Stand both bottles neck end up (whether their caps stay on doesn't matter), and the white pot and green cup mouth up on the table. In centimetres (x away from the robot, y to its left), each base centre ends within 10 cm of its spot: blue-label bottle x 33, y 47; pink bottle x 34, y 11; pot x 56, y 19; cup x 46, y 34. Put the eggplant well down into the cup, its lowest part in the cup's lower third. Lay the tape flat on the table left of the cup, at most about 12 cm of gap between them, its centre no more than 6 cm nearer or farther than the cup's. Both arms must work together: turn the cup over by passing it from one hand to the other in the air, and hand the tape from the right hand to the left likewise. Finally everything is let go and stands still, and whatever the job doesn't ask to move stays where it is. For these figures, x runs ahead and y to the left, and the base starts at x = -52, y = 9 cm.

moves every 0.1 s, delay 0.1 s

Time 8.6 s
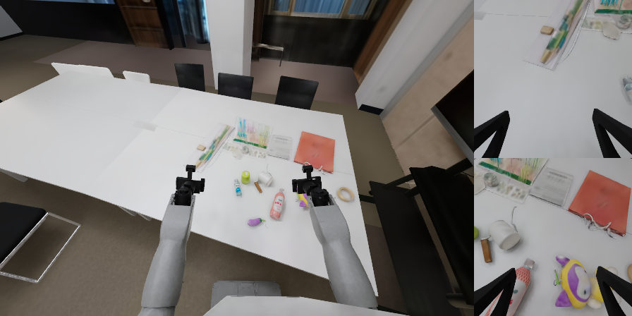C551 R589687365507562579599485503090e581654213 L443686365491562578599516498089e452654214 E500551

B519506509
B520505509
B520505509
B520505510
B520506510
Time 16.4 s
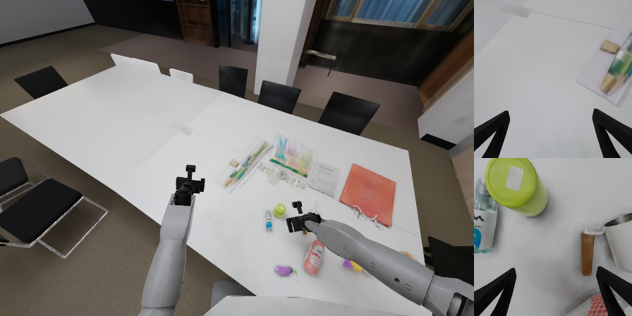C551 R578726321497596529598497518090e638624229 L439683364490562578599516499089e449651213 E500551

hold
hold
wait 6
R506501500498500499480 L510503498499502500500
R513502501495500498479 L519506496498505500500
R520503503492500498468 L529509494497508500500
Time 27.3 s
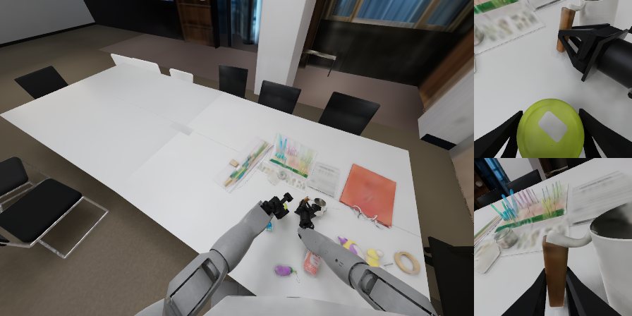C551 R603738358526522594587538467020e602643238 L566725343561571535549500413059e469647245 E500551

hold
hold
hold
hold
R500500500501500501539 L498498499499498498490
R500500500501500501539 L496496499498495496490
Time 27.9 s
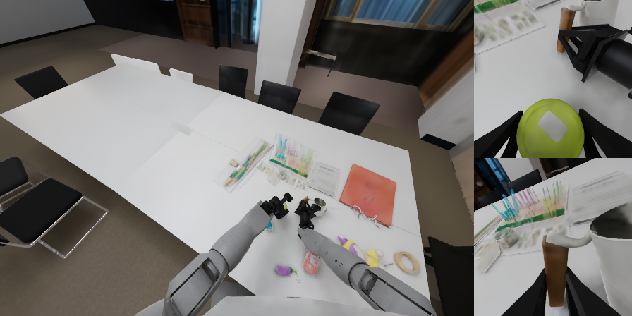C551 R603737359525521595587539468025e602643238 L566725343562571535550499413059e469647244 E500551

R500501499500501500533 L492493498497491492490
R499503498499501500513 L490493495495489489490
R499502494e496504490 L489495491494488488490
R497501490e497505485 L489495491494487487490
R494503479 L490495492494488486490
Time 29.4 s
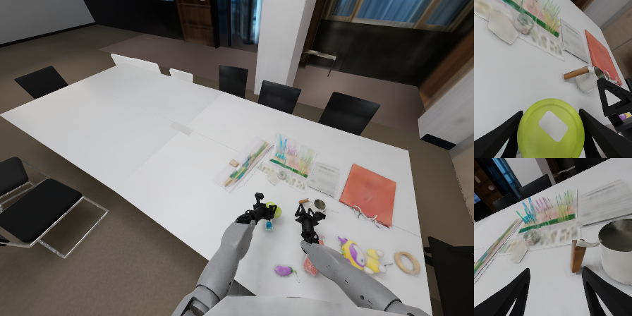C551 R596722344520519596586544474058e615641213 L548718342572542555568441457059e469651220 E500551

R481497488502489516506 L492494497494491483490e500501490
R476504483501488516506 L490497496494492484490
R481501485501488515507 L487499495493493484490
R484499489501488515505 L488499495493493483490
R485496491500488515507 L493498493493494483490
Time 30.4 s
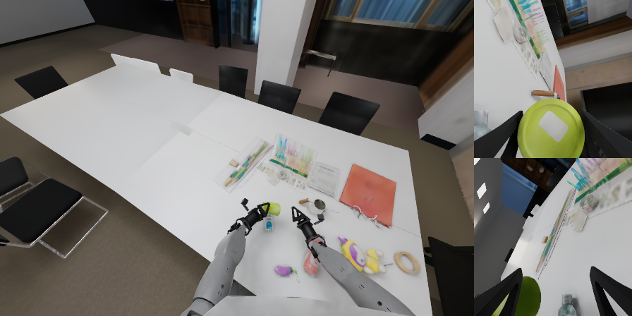C551 R577716337469511595552585507076e618639205 L538712341573513567528405488059e471651214 E500551

R487497491496488514507 L491499494493497483490
R486497491496487514505 L495497494493497482490e498500498
R484497492496487513507 L497496496495498486490e495501499
R485495493495487513505 L497498496497500491490
R487495494495487512505 L494501498499500496490
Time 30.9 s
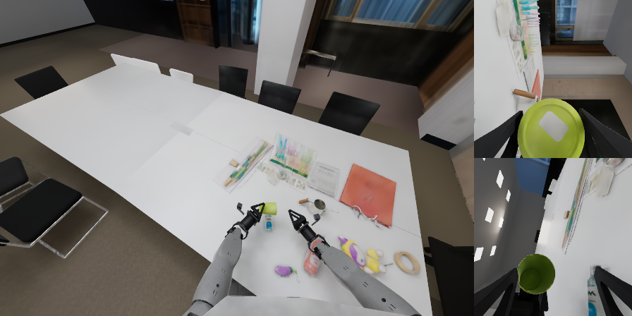C551 R568714331446506584526596510086e620638207 L535711339572501570501400500059e471651213 E500551

R489496494495488511500 L496501499
R494498497496492507500
R495498498497493506500 Le491501501
R495499496497493505500 Le489501501
R495499497497494505500 L497500501
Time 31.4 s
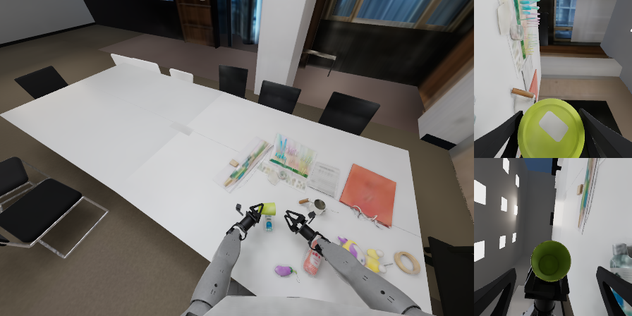C551 R562712329432502573509599506090e621638211 L534712338572500570498400501059e470651213 E500551

R496498497497495505500 L496500503
R498499498498496503500
R497499498498496503500 L503500499
R497499497497495504500 L502500499
R499500498498496503500 Le490501501
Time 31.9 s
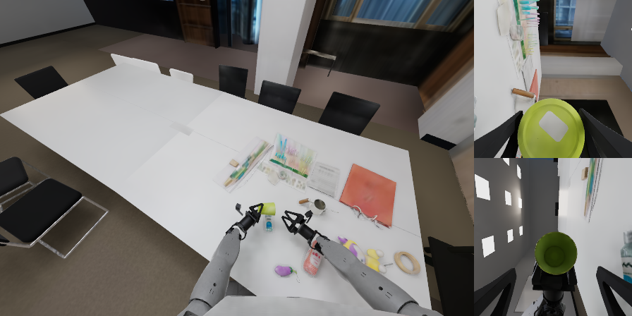C551 R559711327426500567501600502090e621638214 L533712338572500570499400501059e468651214 E500551

Le490501501
R503501500 L497501500
R502501499 L497501501
R501501499 L502500498
L503500498
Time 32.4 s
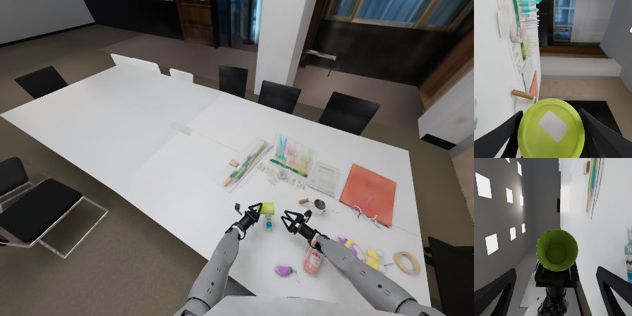C551 R559711327424499565499600501090e621638215 L532711339571499570499400501059e466652214 E500551

L502501499
hold
hold
hold
hold
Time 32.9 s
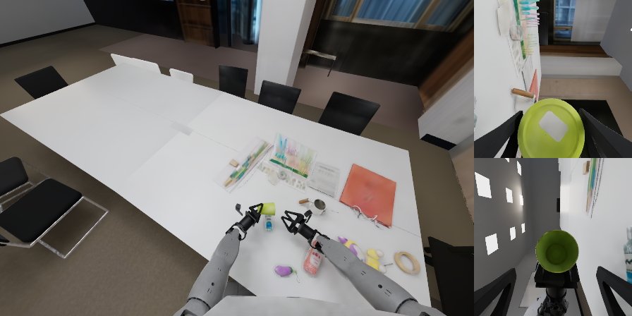C551 R559711327424499565499600501090e621638215 L533712338572500570499400501059e466652214 E500551

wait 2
R495501501499501499500
R490501502
R479501507500502500500
R473500512500502500500
R474500509
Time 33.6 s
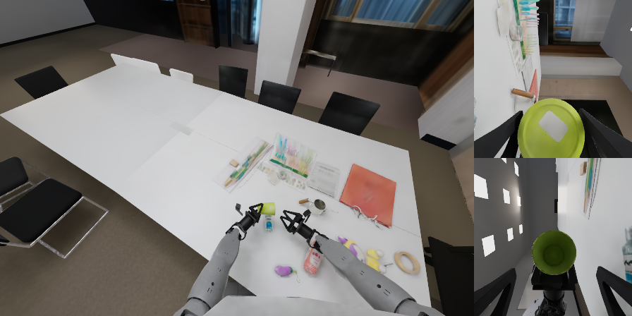C551 R556712328425501566501600499090e620638215 L533711339572499570499400501059e466652214 E500551

R478497510
R483497512
R485498512
R487499511
R488499509
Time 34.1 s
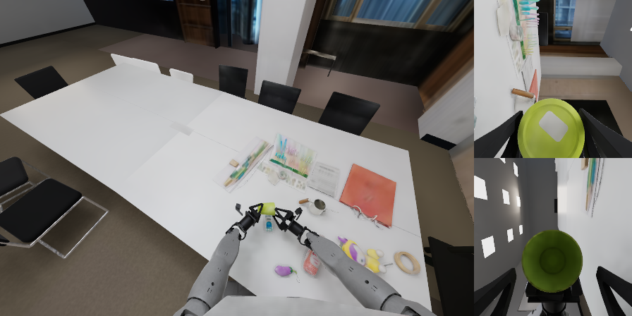C551 R547712332425501566500600499090e615641217 L533711339572499570499400501059e466652214 E500551

R490500507
R492500507
R492499506
R493499506
R493499505
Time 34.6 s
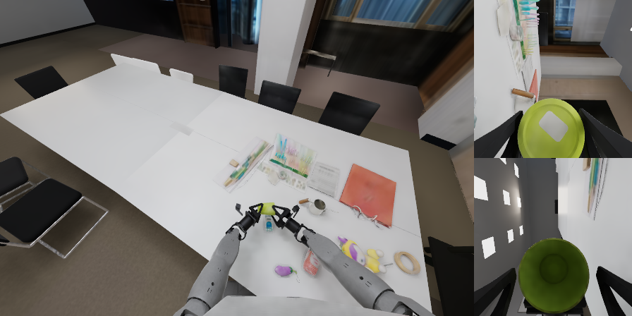C551 R544712335425501566500600499090e612642219 L533711339572499570499400501059e466652214 E500551

R493500504
R494500503500501499460
R496500502500501500460
R497499501500500500460
R497499501500500500460
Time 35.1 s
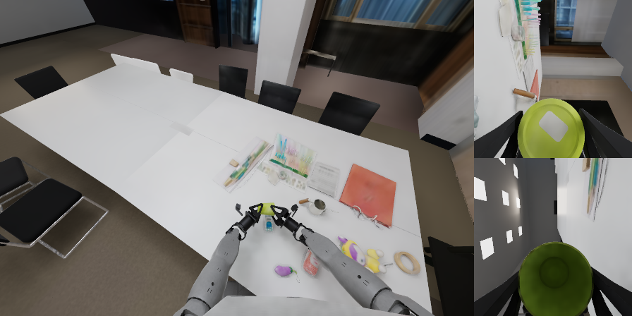C551 R543712336426501567501600499068e611642220 L533712339571500570499400501059e466652214 E500551

R497499501500500500460
R498499501500501500460
R498499501
R497499500
R497499501
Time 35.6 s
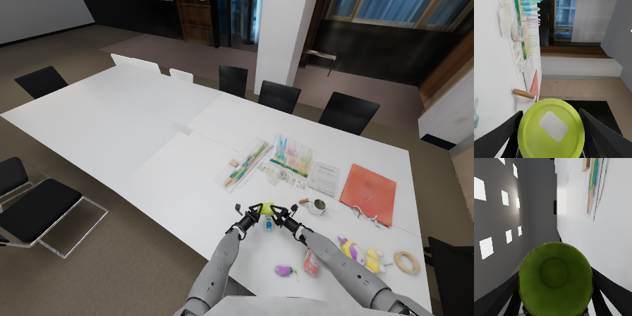C551 R543712336426502567502600499068e611642220 L532712339571500570499400501059e466652214 E500551

R498499501
hold
hold
hold
hold
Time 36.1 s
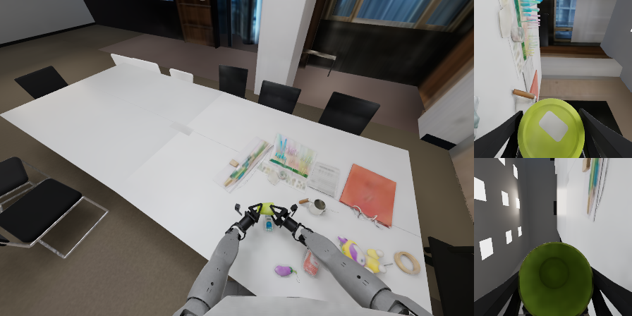C551 R542712336426502567502600499068e611643220 L532712339571500570499400501059e466652214 E500551

hold
L500501499500500501532
L500501499500500501532
L500500500500500500529
R502501499 L498500501499499500509
R503501499 L498500501
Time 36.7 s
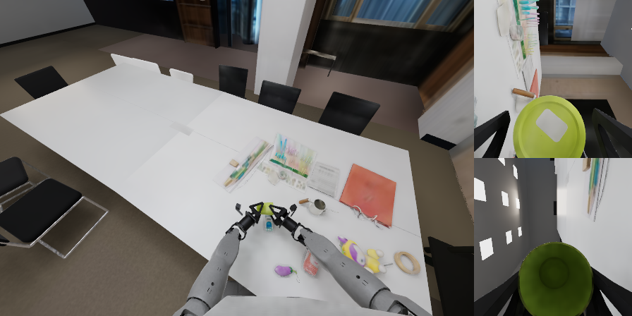C551 R541712336426502567501600499068e611643220 L533712338572500570500400501089e466652214 E500551

R503501500
R502501500
L493501494
L488501488
L480501479
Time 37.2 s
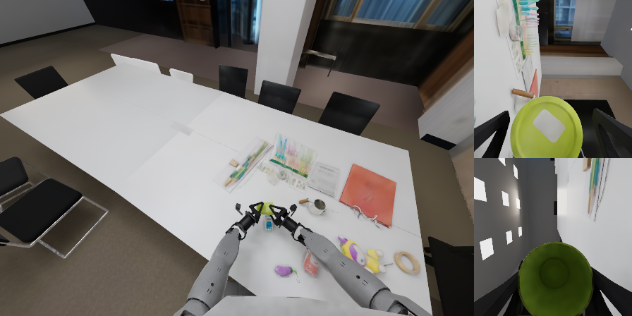C551 R541712336426502567501600499068e611643220 L532710337571499570499400500089e464652212 E500551

L471504473
L474505476
R503501500501501497490 L479504480
R505502501501502495490 L485501484
R509505502500505489490 L491498491
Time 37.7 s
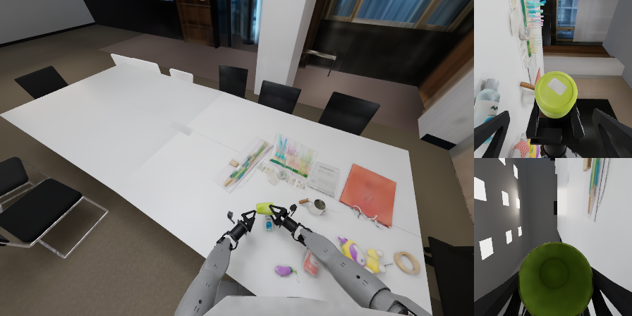C551 R541712336426502567503600500068e611643220 L521713327571502570500400502089e458651203 E500551

R513507502500507484490 L496499497
R515505501501508483490
R516505501501508482490 L500498501
R516506502500507482490
R515505502500506482490
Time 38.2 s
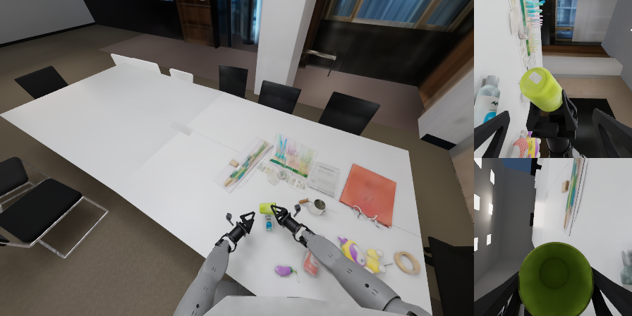C551 R547716338438522576530595497068e615641215 L521712326571501570500400502089e457651201 E500551

R515505503500506481490
R515504503500505482490
R515503503499505482490
R515504503498505481490
R513504503498504482490
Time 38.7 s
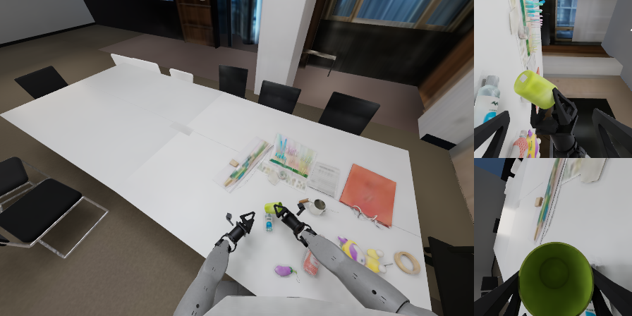C551 R555719340457541580560580491068e620639213 L521712326571501570500400502089e457651201 E500551

R514504503498504482490
R515503504497503481490
R515501507497503481490
R515501508497502482490
R514502507496502482490
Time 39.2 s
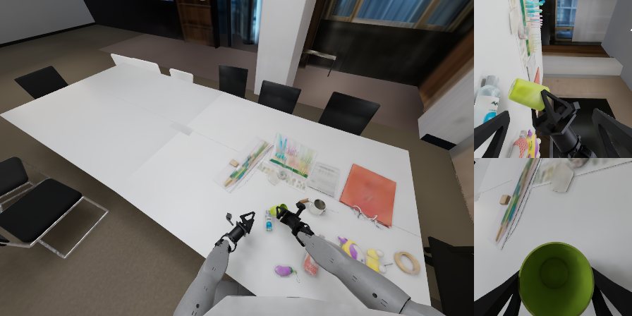C551 R562723339478558578582555482068e622637215 L521712326571501570500400502089e457651201 E500551

R514502506495502482490
R513502506495502482490
R513502507494501483490
R513503507493501483490
R513503508494501483490
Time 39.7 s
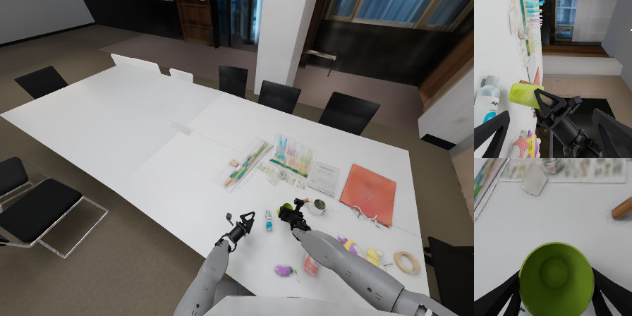C551 R570726340501570572594523475068e622637221 L521712326571501570500400502089e457651201 E500551

R512504507494501484490
R506508504495500490490
R502509504497500495490
R502509502499500496490
R501508501499501497490
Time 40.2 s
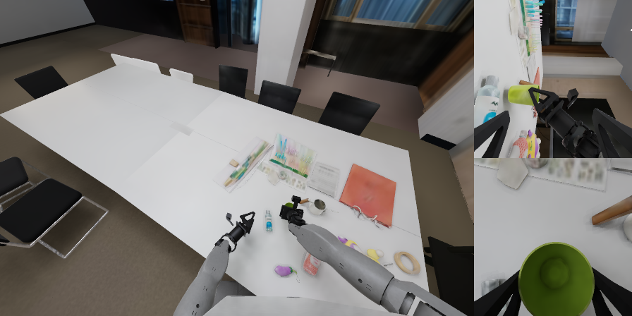C551 R575729342516574565597503474068e619638227 L521712326571501570500400502089e457651201 E500551

R500505501e491505498
R499504502e491505497
R498506501
R499509499
R500506499
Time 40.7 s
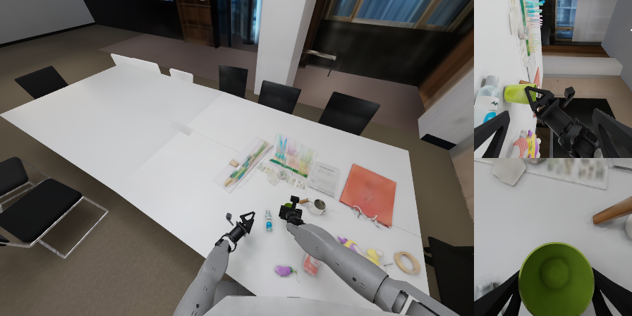C551 R575733342517575564596500474068e616639227 L521712326571501570500400502089e457651201 E500551

hold
hold
hold
hold
hold
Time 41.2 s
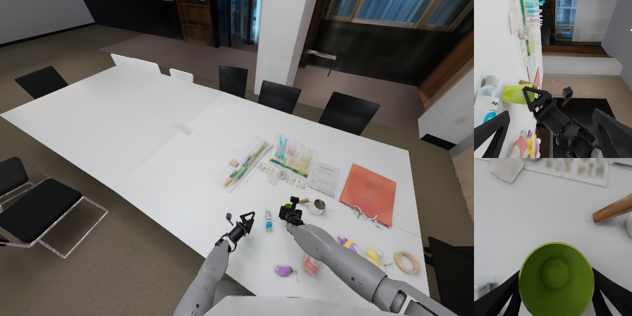C551 R575733342518575564596500474068e616640227 L521712326571501570500400502089e457651201 E500551

hold
hold
R500500500500500500523 L502501501500500503500
R500500500500500500523 L504502501499500506500
R500500500500500500521 L508505502497500513500
L510507502496499518500
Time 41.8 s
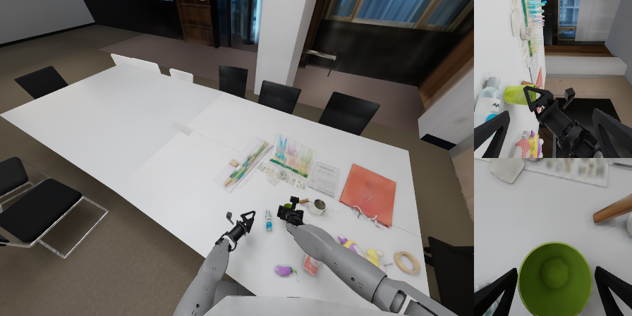C551 R575733342518574564596500473088e616640227 L521712327571506570506400503089e457651200 E500551

R499493497 L512507500497500519500
R499486493 L514508497496500519500
R497476487 L512508499496501518500
R501472482e515495479 L511505501496501517500
R504477485e511496480 L510504501497501512500
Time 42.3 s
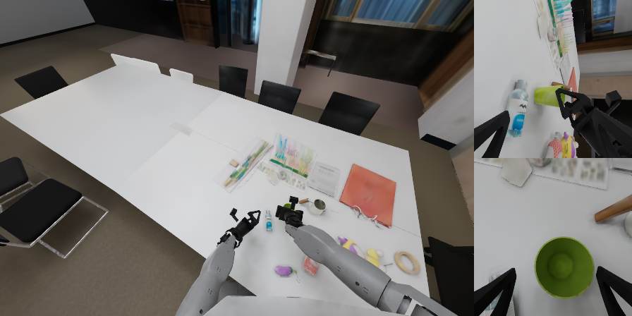C551 R572724339517574565596501474090e619638223 L525718328564538567542410511089e458651199 E500551

R508484480496500503500 L511502502498501512500
R511488472493501506500 L511505503496502517500
R520493467490502509500 L513504504496503518496
R530500468488503509500 L515500505496504516500
R524503477491502507500e515490481 L511501504497503511500
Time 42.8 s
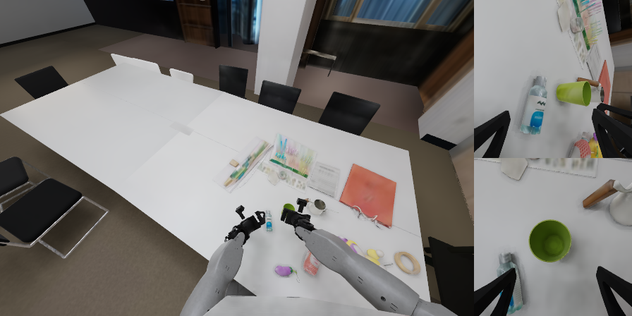C551 R577719328509583555595510469090e627634214 L529721328553559561566426514086e460651201 E500551

R522504477491502507500e513491482 L510502504497503511500
R518506471489503510500 L511505502495504514500
R513505475491502508500 L510502502497504511500
R523505474490503506500 L513500504497504510493
R525503473488504509500 L510505502494504514493
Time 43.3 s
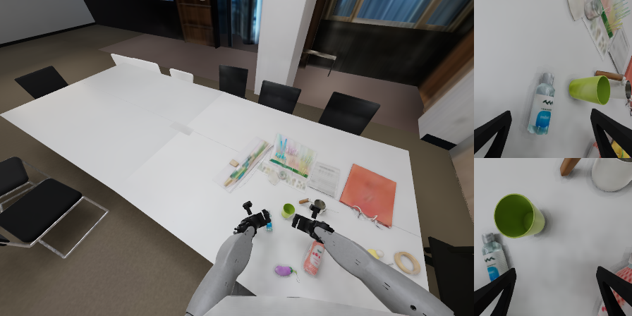C551 R585720317500591542591517463090e634629207 L533722329545571555578440514084e463651206 E500551

R521501480491502506500 L509504502496504511500
R524502479491502505500 L514500505496505510500
R522503473488504508500 L511505503494506513500
R517504475490503507500 L509504504495504511500
R522504475490503505500 L513500505496504510494
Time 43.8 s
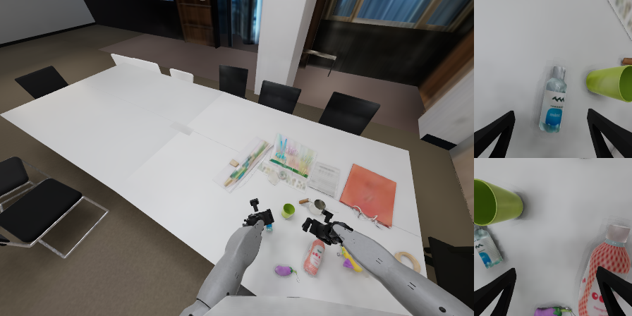C551 R594720308489596527585523453090e641623204 L536725329532584544591460512078e468651213 E500551

R523504474488504507500 L511503502494506512494e509498524
R522502479490503505500e516484501 L511504501494505510500e505499523
R523503481491502503500e516483503 L509501505496504508500
R519501483491502503500 L503502505496504509500
R517501485492502503500 L505504502495504508500
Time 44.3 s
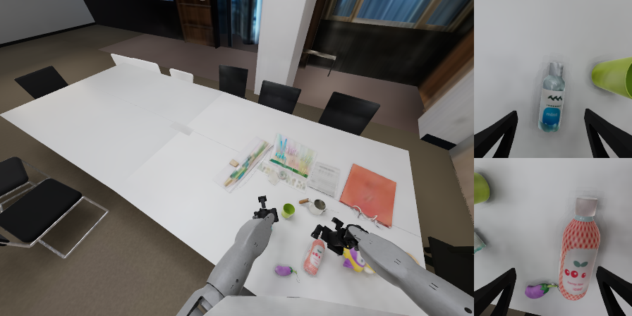C551 R602722297480597511580523445090e647616202 L539727330520592534597477507072e473651222 E500551

R513501487494502503500 L509501501496504506500
R511501491496501502500 L509500501497503504500e503498514
R510502491496501501500 L508501501497503505500e502498516
R508501493496501501500 L505502503496503506500
R508500493496501502500 L501503504496503507500
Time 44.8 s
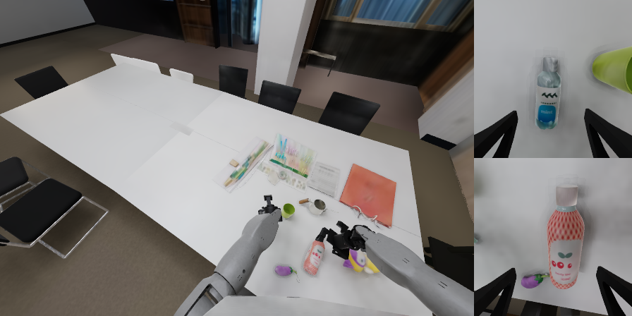C551 R606722292475597503577522440090e649614202 L544728330513596526599487502072e476649229 E500551

R509500493497500502500 L505502503496503507500
R508500495498500500500 L508500501497503504500
R505501497 L511500500497503504500e505496516
R502500499 L508502500496504506500e505495518
L502501503497502504500
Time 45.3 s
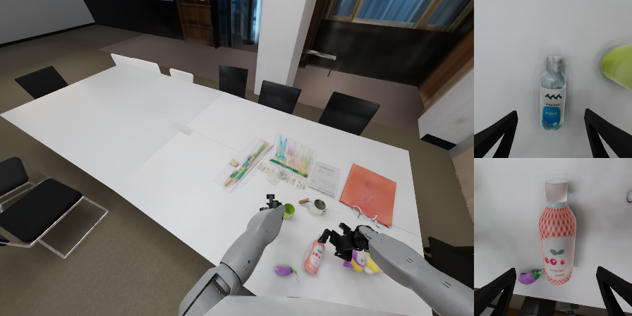C551 R608722290474596500577521439090e650613202 L546729329504598518600497495072e480648236 E500551

L498499505
R502500499
hold
L501501498
L500501498
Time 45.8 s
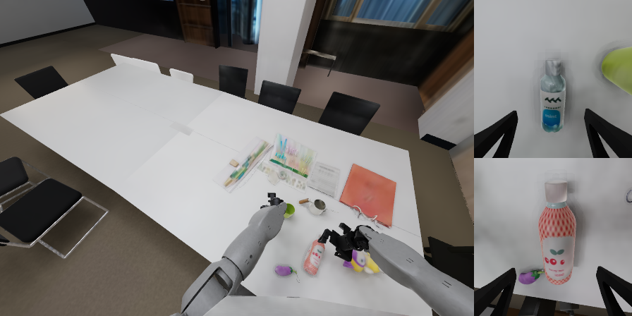C551 R608722290474596500576521439090e650613202 L545729332502598517600499496072e481647239 E500551

hold
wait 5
R499507500
R499513501499499501500
R497525503499498501500
R490533506500497502500
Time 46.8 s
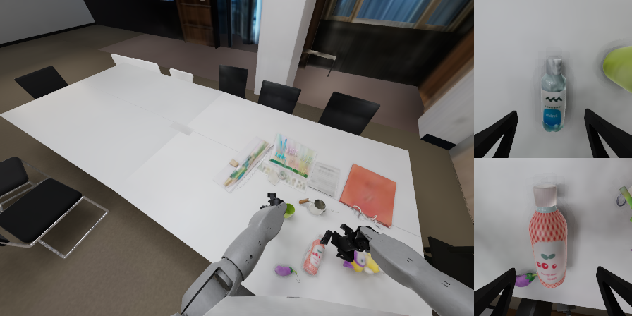C551 R612727290475597498578519440090e648615203 L545729332502598517600499496072e481647239 E500551

R486537505
R485536505e482520515
R487528505e487514514
R491520508
R496511510
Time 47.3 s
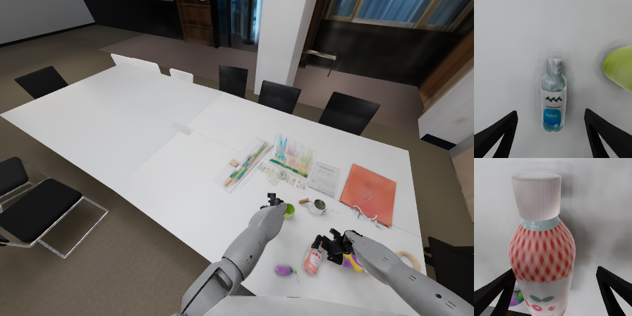C551 R607743288473596496579519442090e641623208 L545729332502598517600499496072e481647239 E500551

R495508507
R495504504501500500460
R496502503501500500460e501499504
R497501502501500500460e502498504
R498501500500499500460
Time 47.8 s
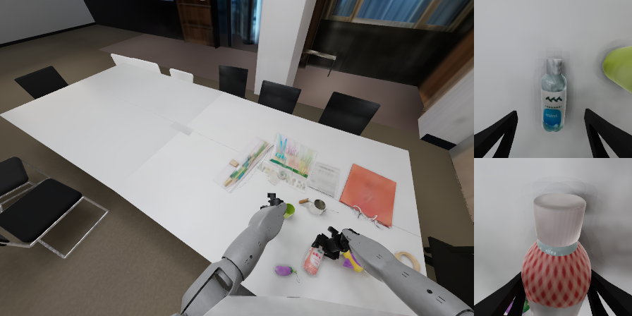C551 R606744291473596498578521442061e639625210 L545729332502598517600499496072e481647239 E500551

R499501501501500500460
R499501500500500500460
R499495500
R499490501
R499482501
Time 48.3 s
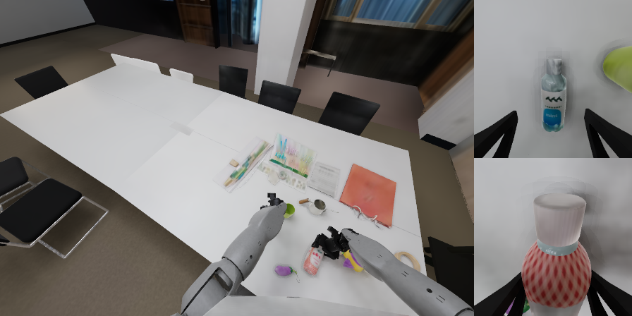C551 R606744291474596498579520442061e640624210 L545729332502598517600499496072e481647239 E500551

R499476501
R500476504
R501479507
R500487506
R498493503
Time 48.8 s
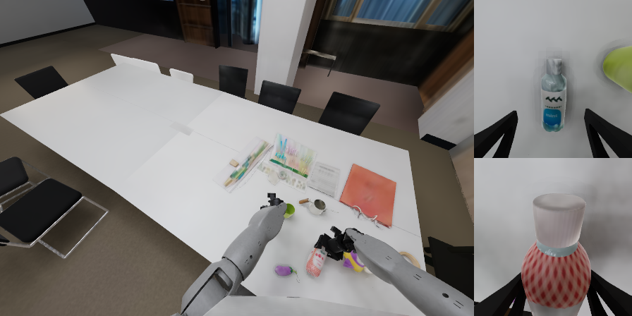C551 R606737290475597497579519442060e644620208 L545729332502598517600499496072e481647239 E500551

R496496502
R496496503
R496496504
R497496504
R498497504
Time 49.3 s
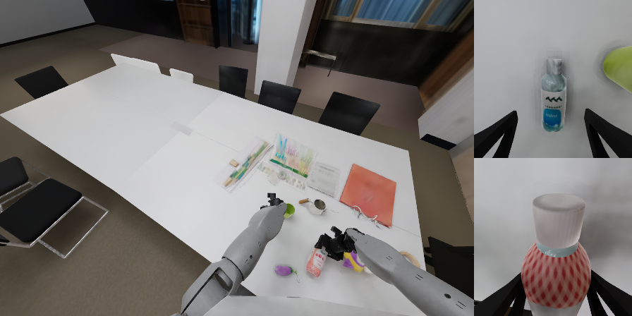C551 R606737289474597496579519441060e645619208 L545729332502598517600499496072e481647239 E500551

R499497504
R500498503
hold
hold
hold
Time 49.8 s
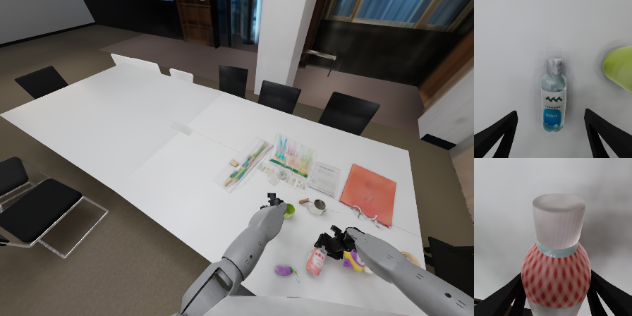C551 R605736290474596497579520442060e645619207 L545729332502598517600499496072e481647239 E500551

hold
R500499500503500499490 L501505501501501500500
R500497499506500498490 L502510503
R502493498512499496490 L503520505500502501500
R504492495515498494490 L502526508500502501500
R505491493516498493490 L501527511e502492526
R504492490516497493490 L502524511e503491525
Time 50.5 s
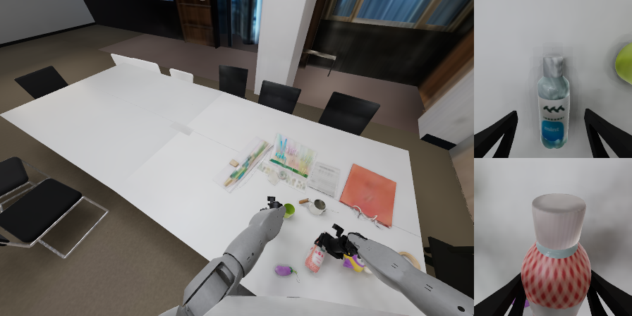C551 R606731293480596518582526449060e649614202 L545741331501599516600501493072e482645244 E500551

R502491492517497493490 L501519510
R502490492517498492490 L498515509
R503489495517499492490 L500509506
R502489495517499492490 L504504504
R503489496517498491490 L505501503501501500460
